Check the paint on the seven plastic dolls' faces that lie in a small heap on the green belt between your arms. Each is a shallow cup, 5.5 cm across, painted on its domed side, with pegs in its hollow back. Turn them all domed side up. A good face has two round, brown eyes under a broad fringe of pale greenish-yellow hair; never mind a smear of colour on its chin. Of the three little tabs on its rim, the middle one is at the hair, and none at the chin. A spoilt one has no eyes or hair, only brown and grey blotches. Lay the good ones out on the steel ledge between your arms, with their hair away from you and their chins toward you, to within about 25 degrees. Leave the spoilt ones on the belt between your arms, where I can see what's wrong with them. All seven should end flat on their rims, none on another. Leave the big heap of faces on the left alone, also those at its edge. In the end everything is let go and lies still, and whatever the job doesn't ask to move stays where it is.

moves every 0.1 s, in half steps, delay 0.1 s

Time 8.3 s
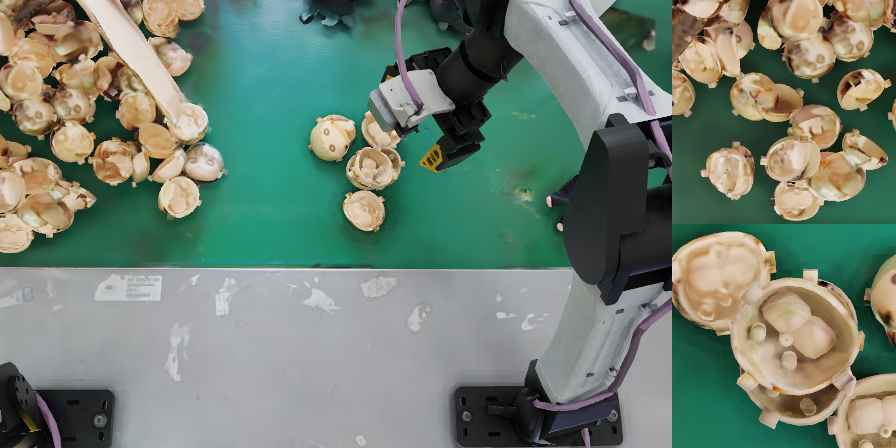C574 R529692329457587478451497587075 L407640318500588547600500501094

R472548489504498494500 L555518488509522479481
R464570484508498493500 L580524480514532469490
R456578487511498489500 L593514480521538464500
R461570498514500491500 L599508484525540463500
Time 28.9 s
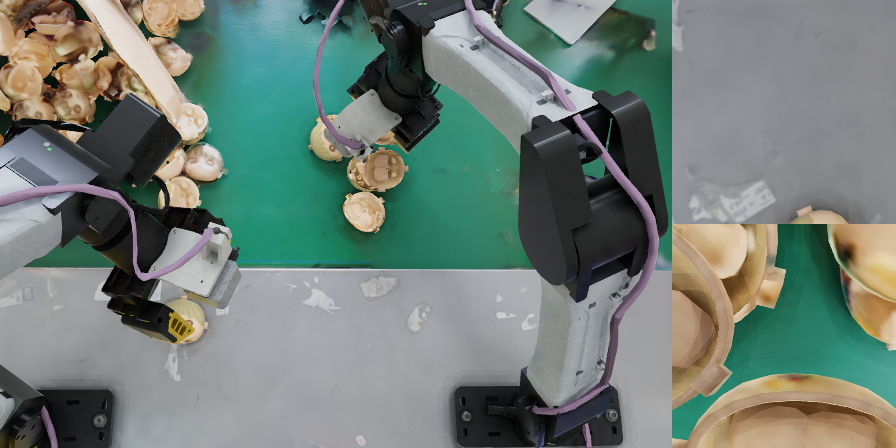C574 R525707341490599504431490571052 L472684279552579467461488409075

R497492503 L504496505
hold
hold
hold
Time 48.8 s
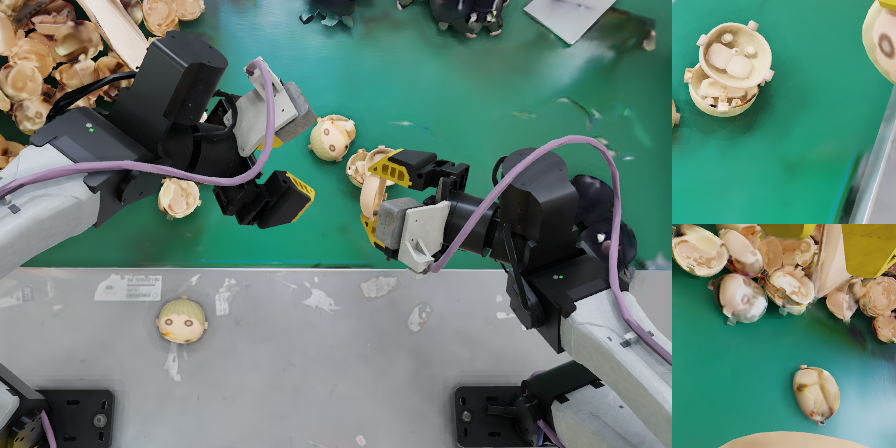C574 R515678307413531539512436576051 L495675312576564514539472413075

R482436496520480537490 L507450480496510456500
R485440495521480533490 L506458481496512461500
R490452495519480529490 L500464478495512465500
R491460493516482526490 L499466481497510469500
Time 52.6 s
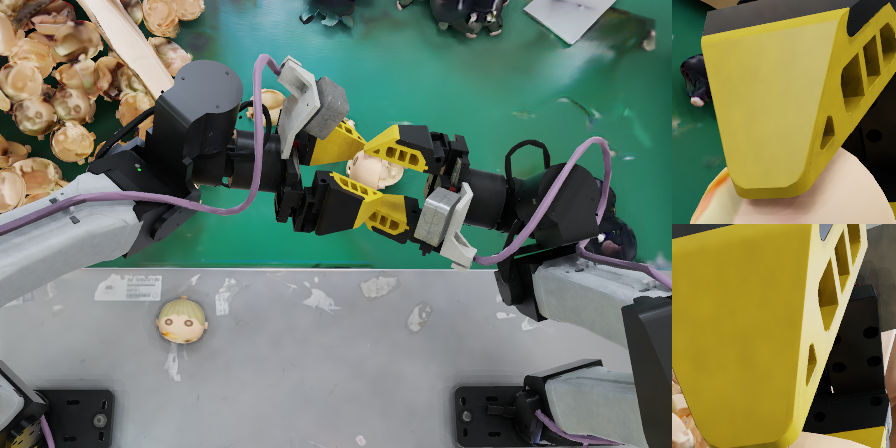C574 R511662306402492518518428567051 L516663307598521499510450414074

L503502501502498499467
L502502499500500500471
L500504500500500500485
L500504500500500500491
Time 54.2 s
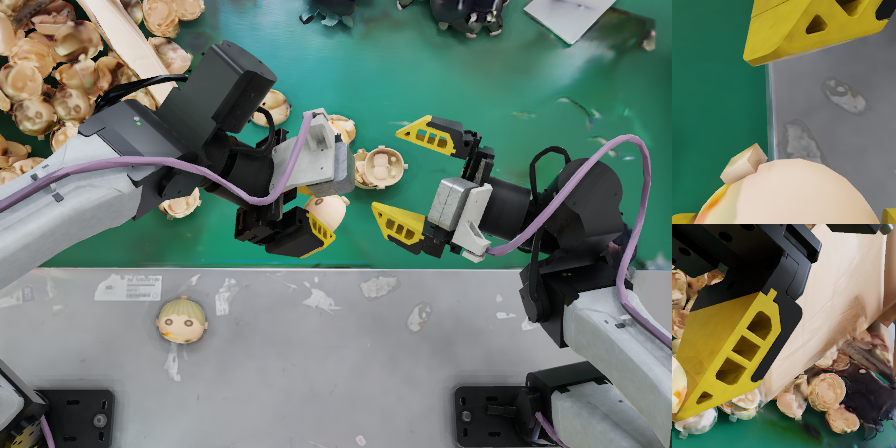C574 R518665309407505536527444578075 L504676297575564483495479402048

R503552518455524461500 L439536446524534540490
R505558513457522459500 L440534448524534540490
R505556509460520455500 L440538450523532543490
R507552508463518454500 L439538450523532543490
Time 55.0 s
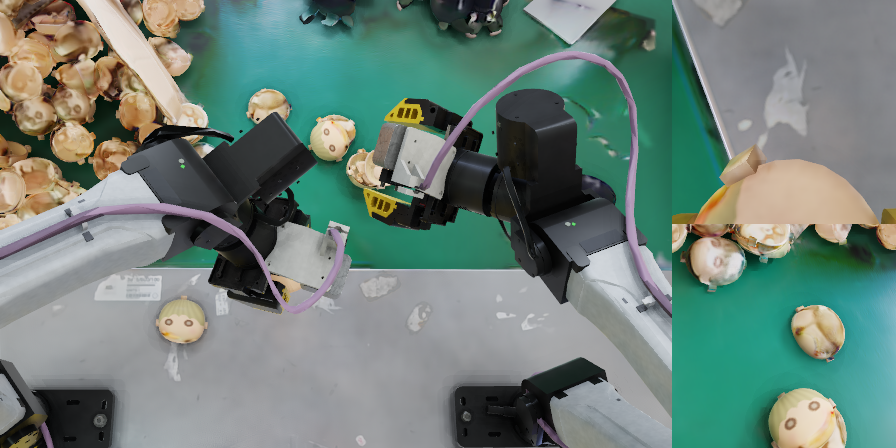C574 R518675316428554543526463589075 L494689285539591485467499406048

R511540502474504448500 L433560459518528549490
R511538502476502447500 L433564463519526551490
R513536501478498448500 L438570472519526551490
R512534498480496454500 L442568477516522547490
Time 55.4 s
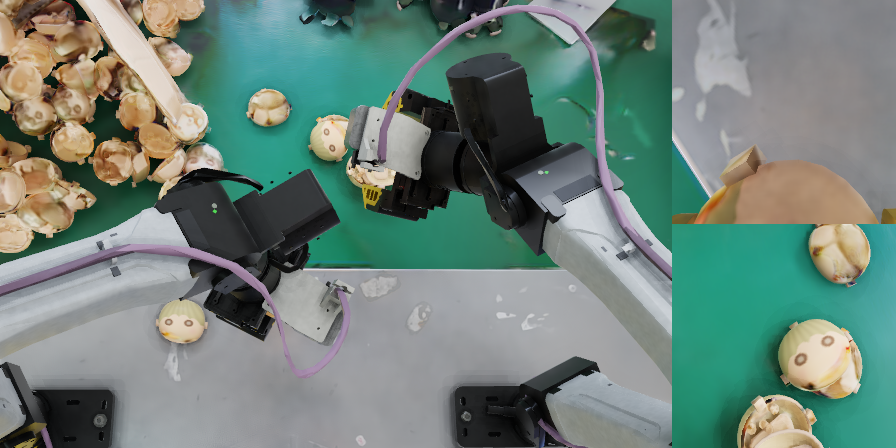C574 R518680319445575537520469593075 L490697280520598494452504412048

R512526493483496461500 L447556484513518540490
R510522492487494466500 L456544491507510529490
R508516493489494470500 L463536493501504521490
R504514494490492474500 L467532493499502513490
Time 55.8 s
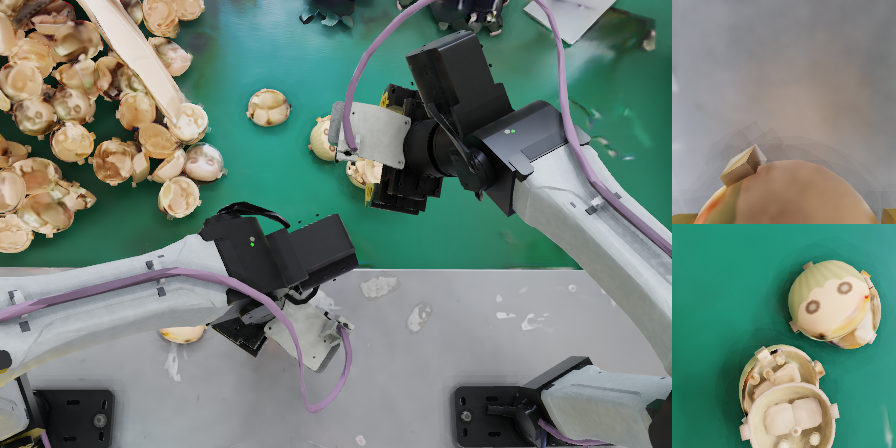C574 R519683320461587531514473595075 L487705278505600501444504417048

R504512494491494476500 L468530489496500512490
R503510492491494482500 L469524486493500511490
R502510493490492478500 L471518485493500511490
R501512497488490475500 L469514486493500511490
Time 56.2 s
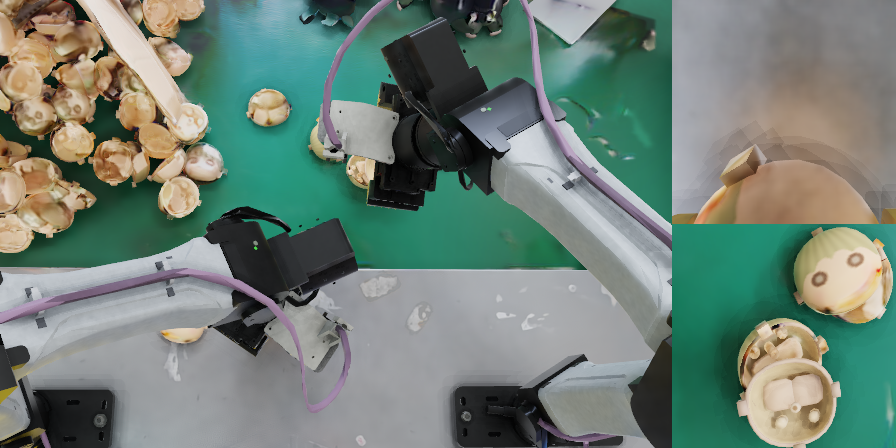C574 R520685321471592527510475596075 L487708279504600503444505417048

R499516498489488470500 L468512484493500511490
R502514493492490478500 L466510485492500514490
R506510487492492486500 L466510485492500514490
R505502485495494491500 L471506485493500511490
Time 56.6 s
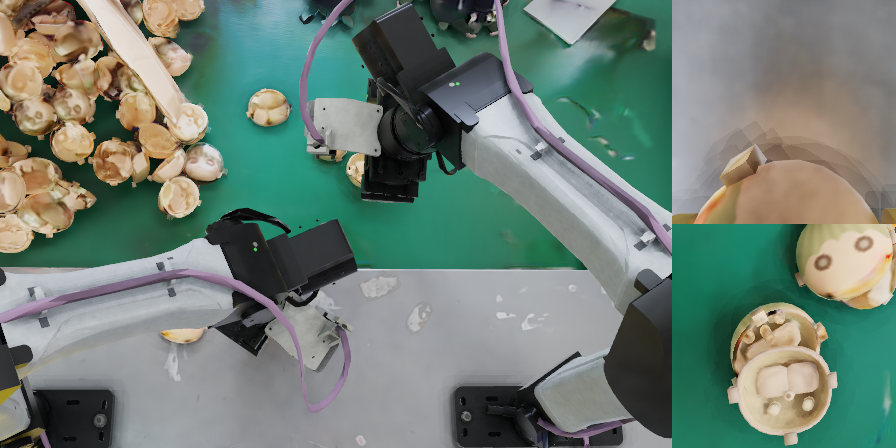C574 R519687323482596523505478597075 L487708279504600503444505417048

R500498489496494495500 L476506488493500509490
R496498491497494499500 L484502491496500506490
R496500491496494500500 L493500494
R496502491 L499500496
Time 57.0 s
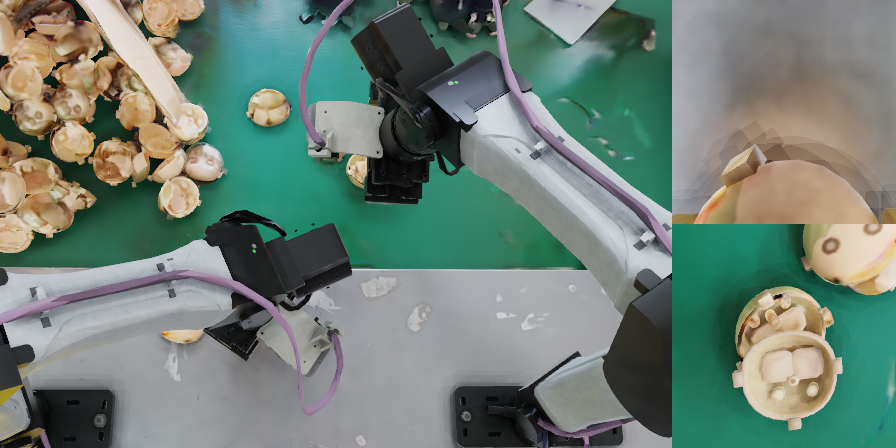C574 R520687322484596522503478598075 L483709278500600501444501417048

R495502493
R494500496
R495500498
R496500500
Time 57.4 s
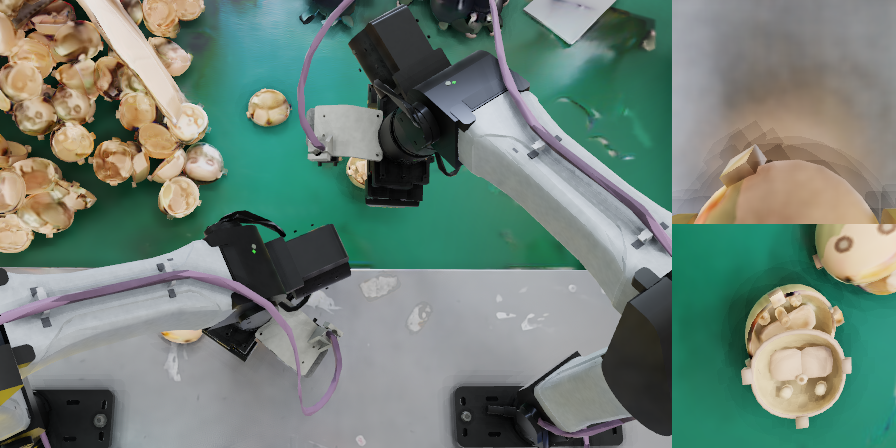C574 R520687321484597520501480598075 L483709277499600500444500417048

hold
hold
hold
hold
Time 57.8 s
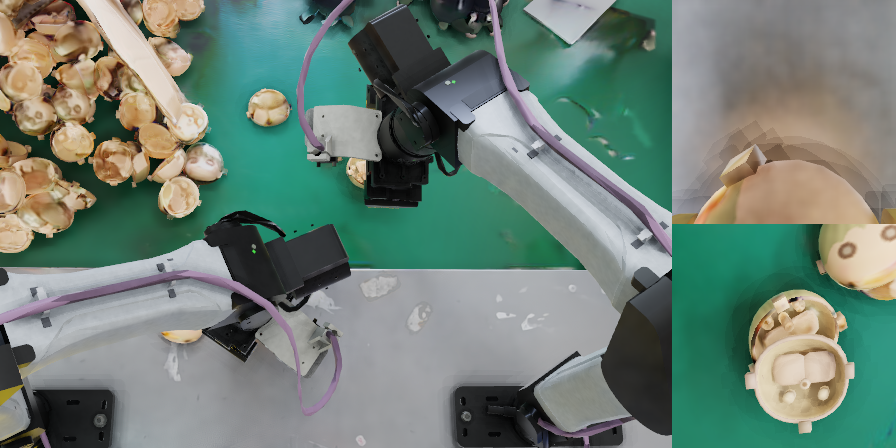C574 R520687321484597520501480598075 L483709277499600500444500417048

hold
R503506507498496488500 L503506501
R505514513493492475500 L503512501
R509522518488486464500 L503514501
R516528515486484456500 L503514501
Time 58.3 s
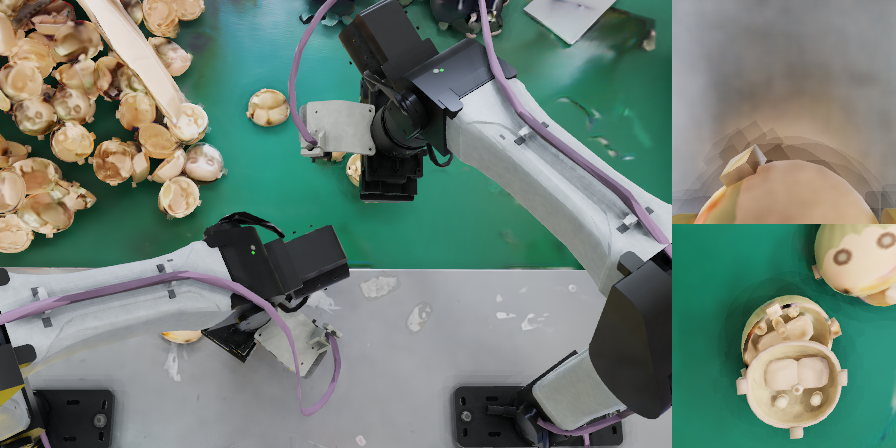C574 R518688323487598518498482598075 L483710277499600500444500417048

R527530509484484453500 L505510502
R532528505484484451500 L505506502
R533526503483482449500 L505502502500500500522
R535526502483482449500 L503498503500500500522
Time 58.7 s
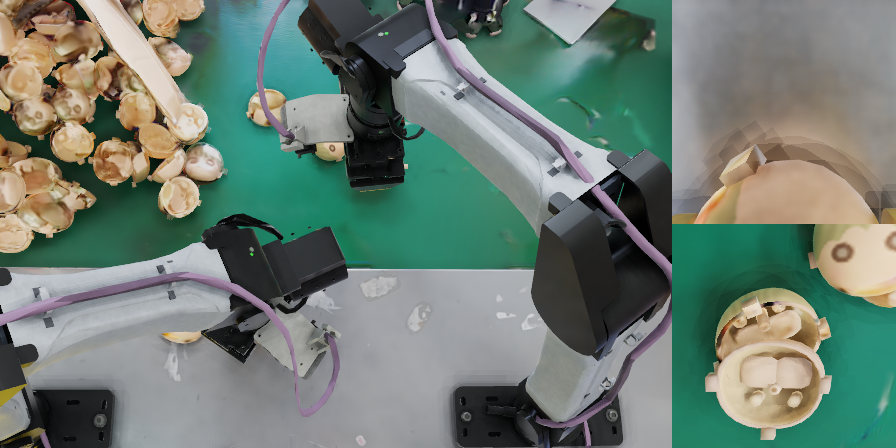C574 R517693327504599510487490599075 L483711277500600500444500417051

R534516494487486460500 L503484503500500500516
R534506487491492471500 L505474502
R533496485495496481500 L505466502
R526494490497496486500 L510462503
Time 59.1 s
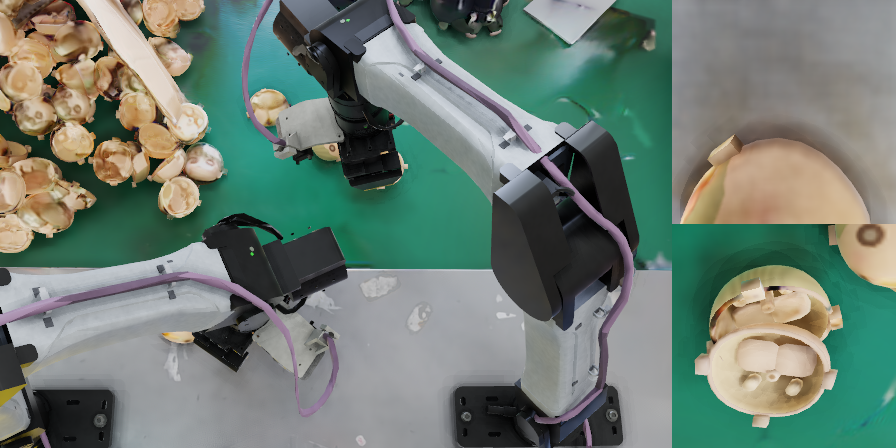C574 R519696328518598505481498598075 L482710277499600500444499417069

R521494492498496488500 L510462503
R519494493498498490500 L508462503
R515496494499498492500 L508462505
R509498496 L508462505
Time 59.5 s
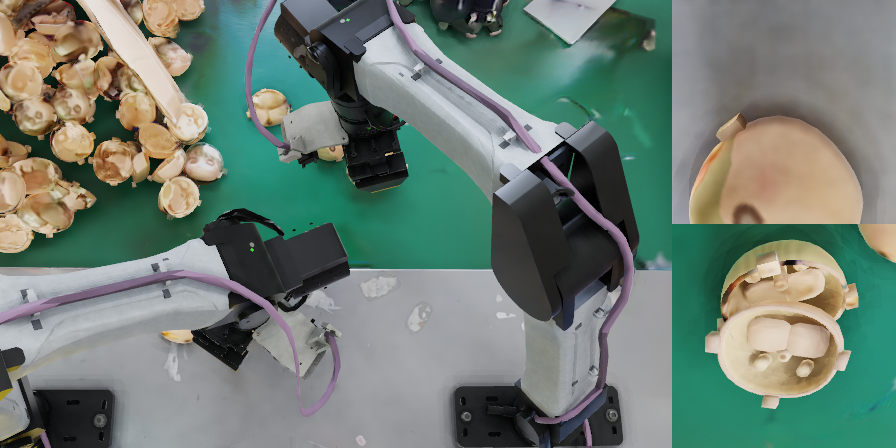C574 R521696327522598505480500598075 L482707277498600499444498417069

R506498498 L510464505
L510470503
L508476503
L508480503
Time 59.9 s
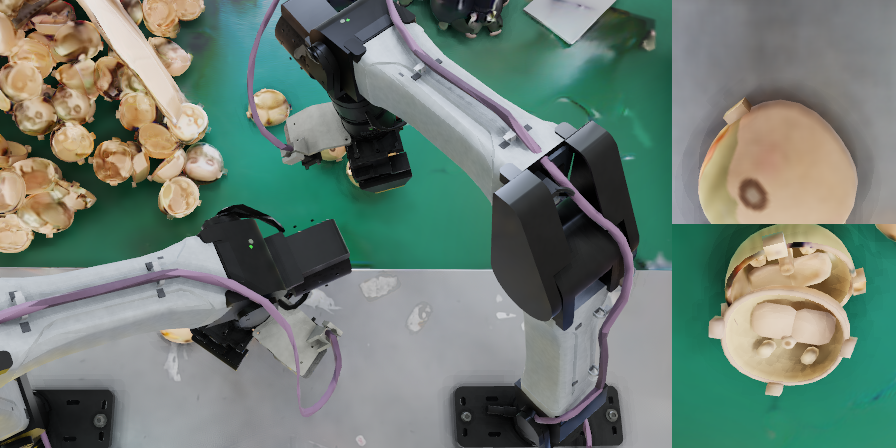C574 R522696327524597505479500598075 L482705277498600499444498417069

L510480505
L510480505
L511480507
L510482505
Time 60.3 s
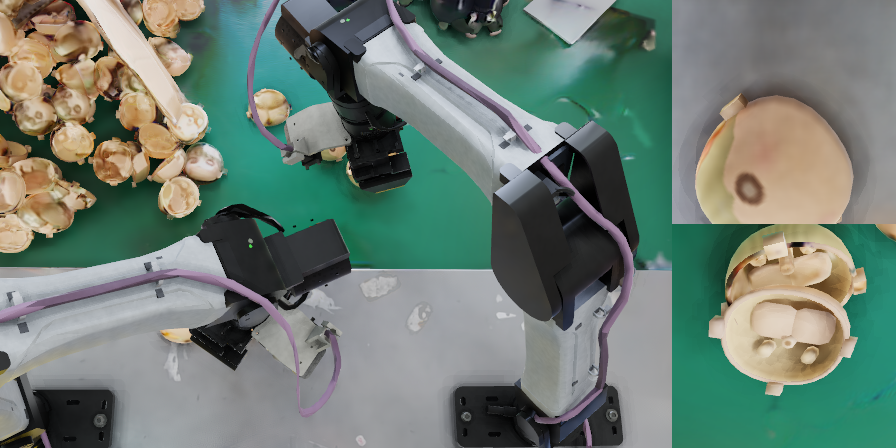C574 R522696327524597505479500598075 L482704277498600499444498417069

L508490503
hold
hold
hold
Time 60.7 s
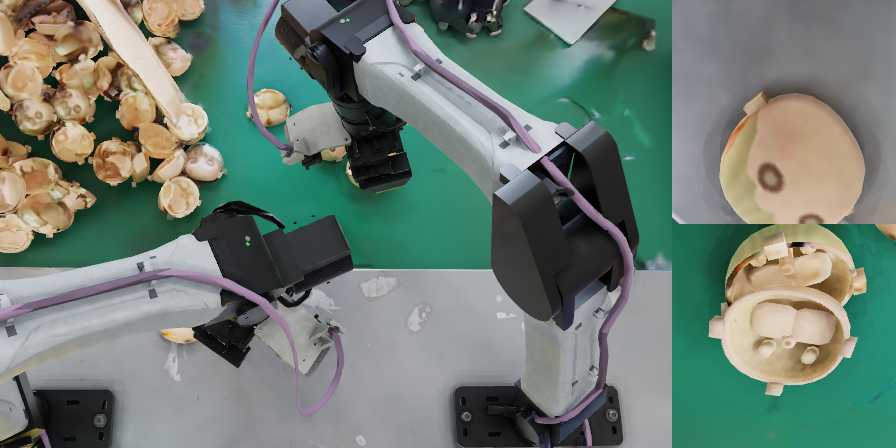C574 R522696327524597505479500598075 L483702277500600500444500417069

R506526500 L503488501492492490506
R515554501 L503476503483484478506
R518574504501502502500 L505464507476476471500
R518578514506504504500 L505460507474474465500
R511568524508504505500 L506466504470474464500
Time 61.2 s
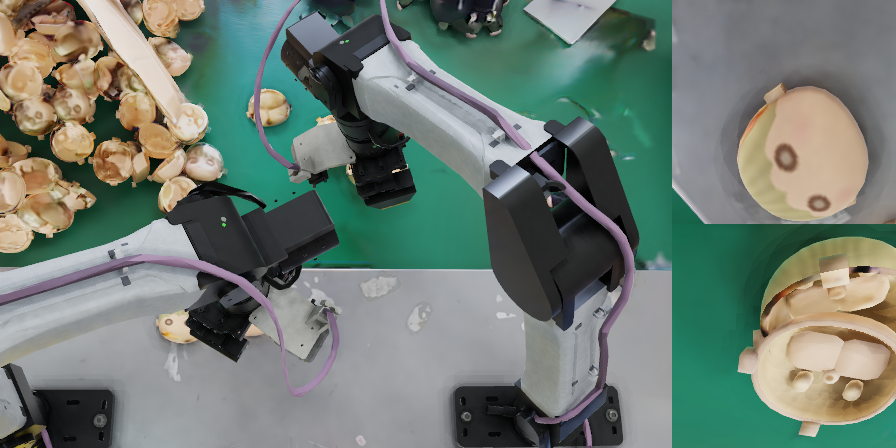C574 R524704324526597502478504597075 L484698279511599494450500413074

R511564528508504505500 L506470500468474465500
R506552528508502505500 L506474500468474465500
R507548523505502502500 L506474500465474464500
R506540517 L511472502466474461500
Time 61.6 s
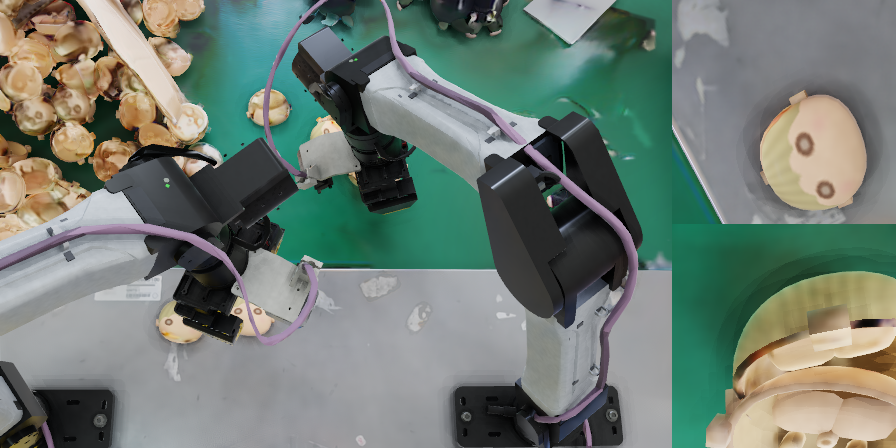C574 R526711325523597505478500598075 L484691281529594484462496407074

R506532515 L515472505466474461500
R509524512 L517470506467474459500
R510520509 L518468508467474459500
R509520507 L517466511467472459500
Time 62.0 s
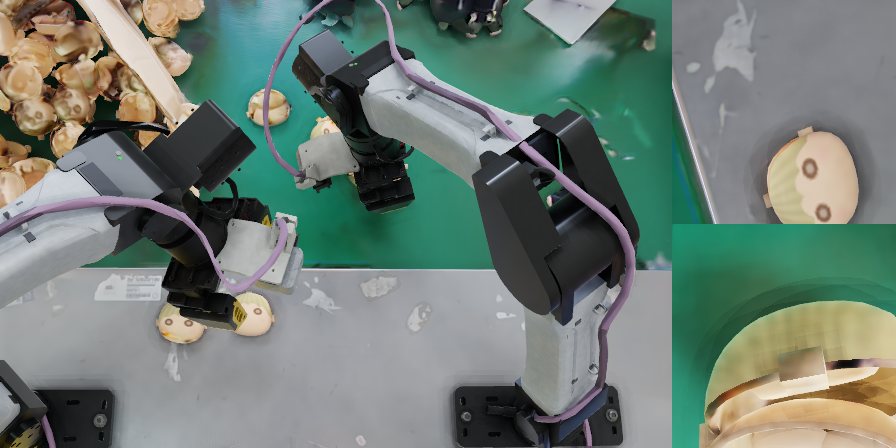C574 R525713326522597506478499598075 L484686284548585477474488404074

R511520507 L519464512467472457500
R508516505 L519464512467474457500
R506508504 L520464514467474457500
R501502502500500500464 L519462516469474456500
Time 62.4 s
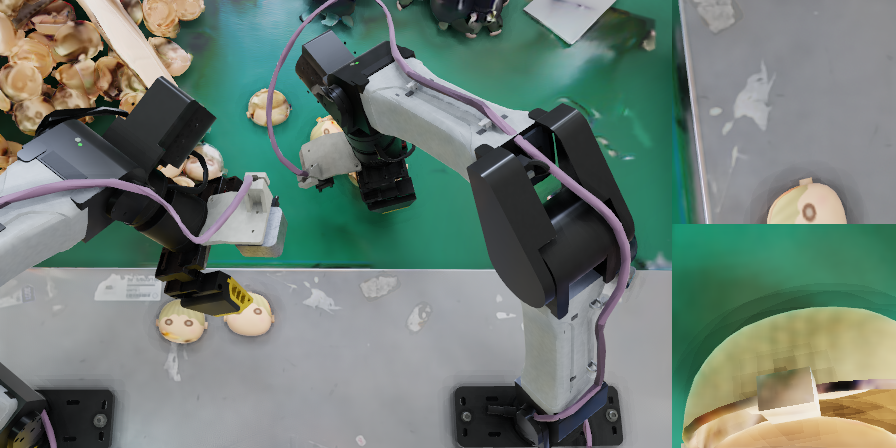C574 R526715327523597505479500598075 L485681286566571474486478404074

R501500502500500500464 L520460518469472456500
R500498500500500500480 L520456520470472454500
R500496500500500500490 L520454525470472454500
R497476499500500500490 L521454526470474454500
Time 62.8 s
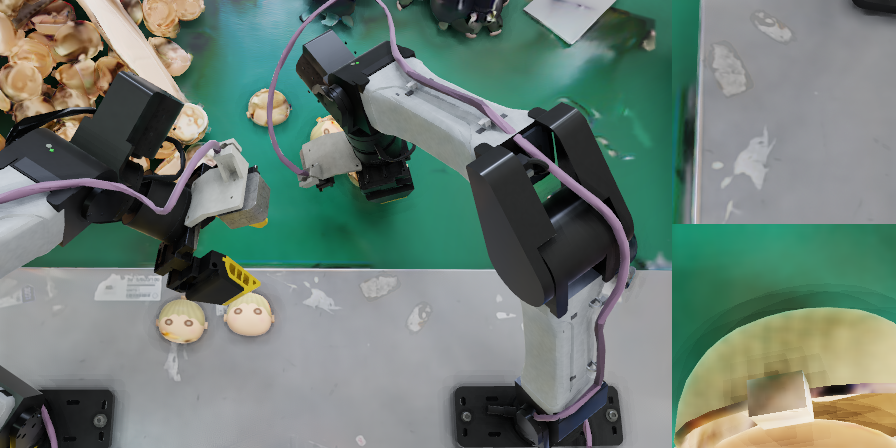C574 R527715327523597505479500598050 L487677289581553476495466406074

R496456500500500500490 L520452531470474454500
R496442500 L519458527476480460500
R494434502 L515462522484484468500
R497436499 L513466518490490474500
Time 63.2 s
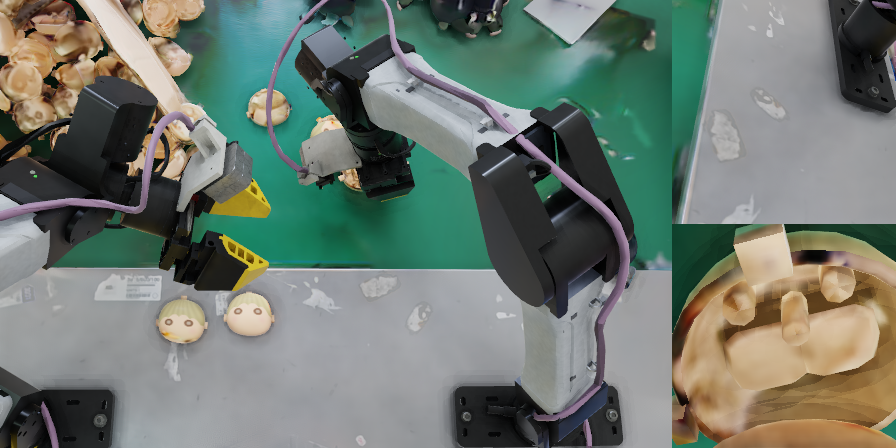C574 R526713328524597504479501598050 L489672292592535482501452412074

R499438496 L510472515494492479500
R499440496 L507478512496492482500
R496440500506500504490 L504484511497494486500
R496440500506500504490 L502486510500494487500
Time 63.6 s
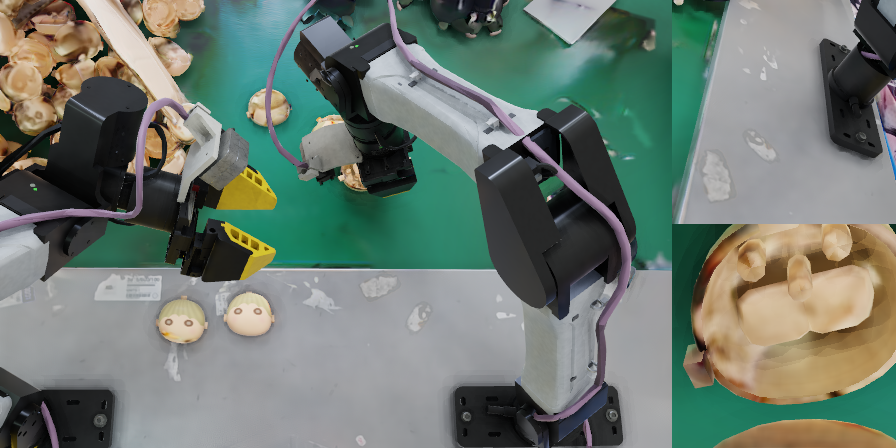C574 R527709327525597503479503598050 L490669294595527484501448415074

R494442500506500504490 L502488510500494487500
R494442502506500504490 L501492508500494487500
R494448502506500504490 L500492506500496489500
R496454500506500504490 L498490507503498492500
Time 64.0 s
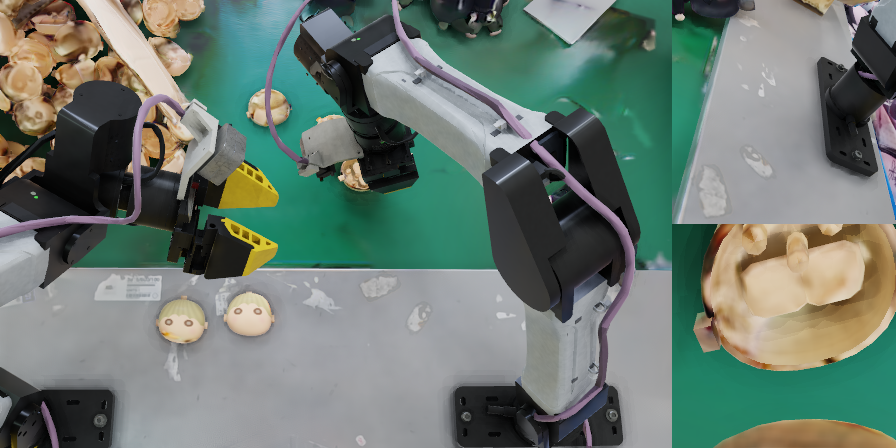C574 R527706327525597503479503598050 L491668294596523486501445416074

R496458500506500504490 L498492505504498494500
R496460500506500504490 L497496503504500494500
R494462502506500504490 L497496503504500494500
R494462502506500504490 L497496503504500494500
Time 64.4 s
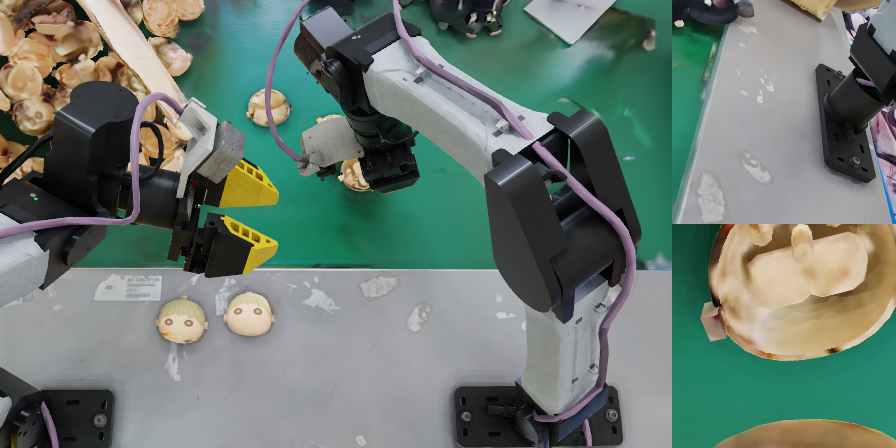C574 R527705327525597502479503598050 L491668295597522487501445416074

R494466502506500504490
R496478501
R499494498
R499504498
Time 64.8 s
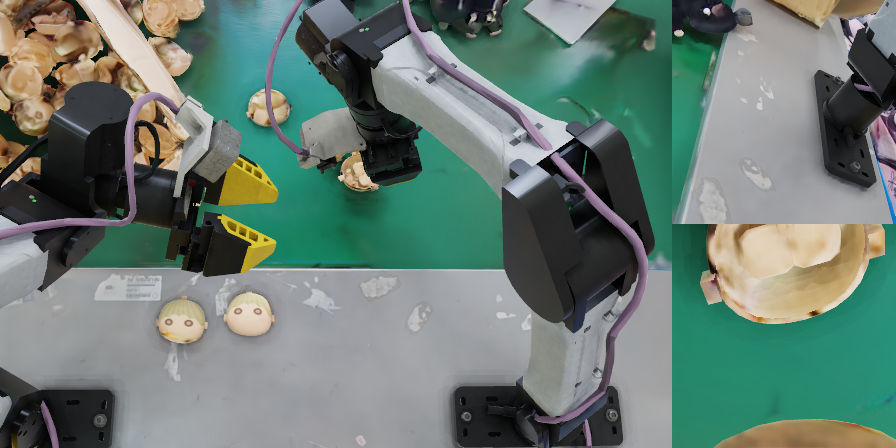C574 R526700328523597505479500598050 L491667295597520487500447415074

R500506500
R500506500
R500506500
R500506500
R500506500
R500506500
R498506501
R500506500
R500506500
R500506500
R500506500
R500506500
R500506500
R500504500
R500504500
hold
